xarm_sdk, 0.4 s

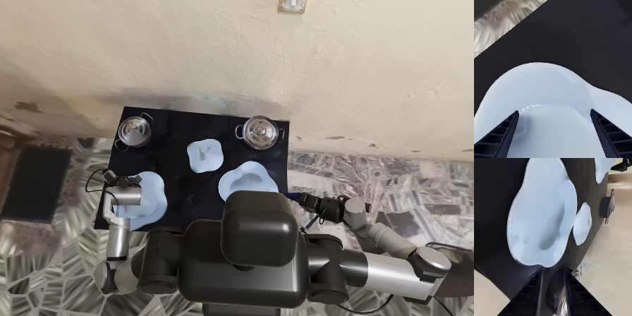R 240 -182 127, 26 79 -56, 18 53 83, 26. L 263 541 38, 33 38 -87, 76 -65 0, 86. Camera 35 13 1234, 31 2 -95, 5 -100 -1
right.set_servo_cartesian([239.8, -182.0, 127.4, 124.1, -0.1, 161.7])
right.set_gripper_position(212)
left.set_servo_cartesian([263.5, 540.6, 38.3, 179.7, -30.1, 49.6])
left.set_gripper_position(705)

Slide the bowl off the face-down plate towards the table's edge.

right.set_servo_cartesian([239.9, -181.9, 127.6, 124.1, -0.1, 161.7])
right.set_gripper_position(216)
left.set_servo_cartesian([235.4, 491.6, 40.2, 179.8, -29.9, 49.4])
left.set_gripper_position(698)
